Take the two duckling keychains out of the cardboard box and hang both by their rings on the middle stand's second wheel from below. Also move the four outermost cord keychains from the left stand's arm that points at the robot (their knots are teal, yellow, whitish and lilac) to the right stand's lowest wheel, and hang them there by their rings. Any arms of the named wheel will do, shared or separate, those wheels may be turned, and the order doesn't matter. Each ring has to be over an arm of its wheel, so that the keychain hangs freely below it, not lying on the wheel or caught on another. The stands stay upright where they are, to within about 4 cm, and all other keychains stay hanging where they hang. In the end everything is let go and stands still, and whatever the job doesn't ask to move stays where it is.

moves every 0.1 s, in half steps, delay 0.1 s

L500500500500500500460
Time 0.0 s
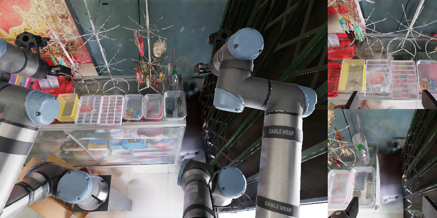C560 R552642376499586550600500503088 L402642372500587549600498505087

L500500500500500500460
L500500500500500500460
hold
L500500500500500500460
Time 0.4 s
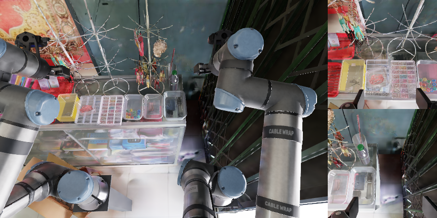C560 R552642376499586550600500503088 L402642372500587549600498505060

L500500500500500500468
L500500500500500500481
L500500500500500500481
L500500500500500500491
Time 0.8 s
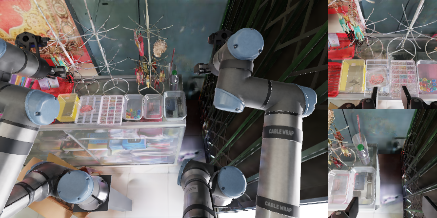C560 R552642376499586550600500503088 L402642372500587549600498505033

hold
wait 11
L493508501500498500500
L473532506496492500500
L443568511493484501500
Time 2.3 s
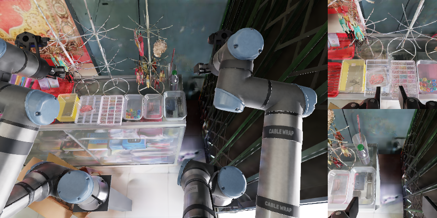C560 R552642376499586550600500503088 L402642372499587549600498505028

L404612511486474503500
L364658503481464503500
L324700484476456501500
L354666479480464500500
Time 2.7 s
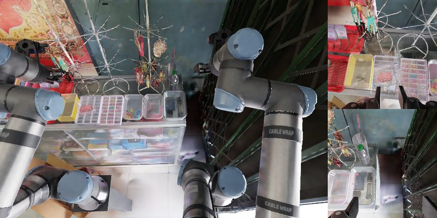C560 R552642376499586550600500503088 L392654373494589544599499514028

L332690450479458498500
L318712416476452494500
L355674423480462496500
L342698385479456493500
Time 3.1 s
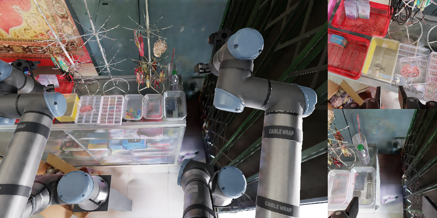C560 R552642376499586550600500503088 L372677369488593534595501532028

L388646406484468496500
L377670369482460492500
L380688333481456490500
L406654358485464489500
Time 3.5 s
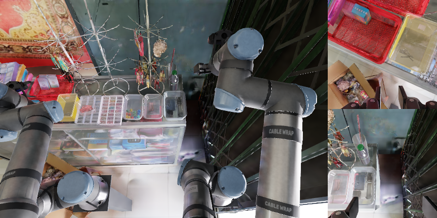C560 R552642376499586550600500503088 L353700354485596524587502549028

L414664331484460487500
L434658319486460487500
L447654312487460486500
L464636324488464486500
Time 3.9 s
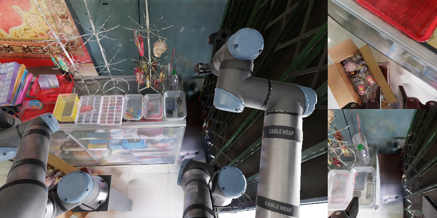C560 R552642376499586550600500503088 L343720334487598515578501563028

L482606360491472490500
L492570405494480493500
L498540445495488496500
L499522471497494497500
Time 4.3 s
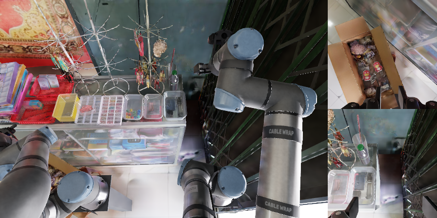C560 R552642376499586550600500503088 L340731319489599510571500570028

L500510485
L501506494
L502504496
hold
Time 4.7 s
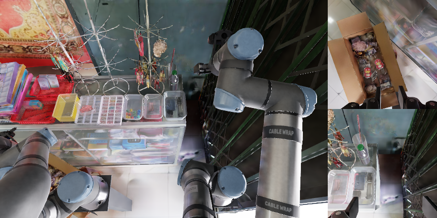C560 R552642376499586550600500503088 L340733316490599509570500572028

hold
L498504499
L492508503
L480516511498496499500
L464526519497494501500
L449538528497492501500
